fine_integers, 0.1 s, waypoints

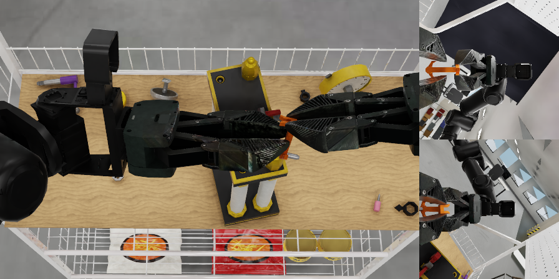R 511 -64 354, -2 97 -23, 82 -12 -57, 12. L 501 -43 332, -5 -99 10, -82 10 57, 21. Camera 238 30 1025, 35 0 -94, 1 -100 0
51103,-6406,35390,-16450,-8634,-6585,1215,50061,-4330,33165,13227,-7399,7364,2061

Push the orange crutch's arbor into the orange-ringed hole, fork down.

51126,-6365,35416,-16468,-8643,-6590,384,49913,-4452,33230,13207,-7405,7348,148
